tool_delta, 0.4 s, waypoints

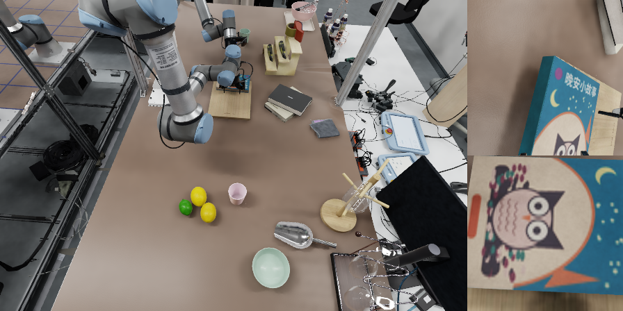R 21 961 1129, 1 98 21, 100 1 -6, 87. L 22 919 1308, 9 71 -70, 18 -70 -69, 56. Camera 997, 3 82 57, 100 -3 0

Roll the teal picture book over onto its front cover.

R511502510500500500499 L515492500494487520500
